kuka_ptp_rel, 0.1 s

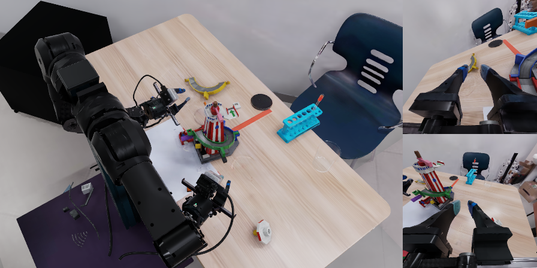R joints 2 83 -77 107 69 -19 54, 226 -228 204, 92 30 -26, 31 -95 1, 15. L joints 9 -4 9 69 16 19 -19, 341 148 122, 99 5 -12, -1 -91 -42, 25. Camera -98 -572 1094, 33 47 -82, 83 -56 1

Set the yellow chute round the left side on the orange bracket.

R: GRIP(14.8)
L: PTP_REL {A1 -0.23, A2 -0.36, A3 1.04, A4 0.71, A5 -4.92, A6 0.22, A7 1.84}
L: GRIP(26.4)
